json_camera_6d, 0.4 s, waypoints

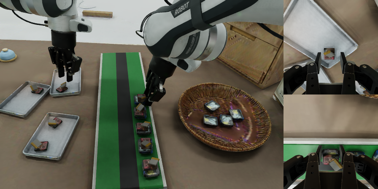R 19 13 707, -32 73 60, 11 66 -74, 38. L -267 -64 766, -15 84 52, 82 40 -42, 40. Camera 516, 3 -75 -66
{"right": {"position": [0.019, 0.013, 0.707], "rotation": [0.942, 0.166, 0.291, 0.113, 0.659, -0.743], "gripper": 0.038}, "left": {"position": [-0.267, -0.064, 0.766], "rotation": [0.559, -0.361, 0.747, 0.816, 0.400, -0.418], "gripper": 0.040}}

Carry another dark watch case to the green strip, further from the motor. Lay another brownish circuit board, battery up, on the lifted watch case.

{"right": {"position": [0.012, 0.014, 0.715], "rotation": [0.940, 0.185, 0.285, 0.098, 0.656, -0.749], "gripper": 0.000}, "left": {"position": [-0.269, -0.065, 0.772], "rotation": [0.542, -0.326, 0.775, 0.824, 0.389, -0.412], "gripper": 0.040}}
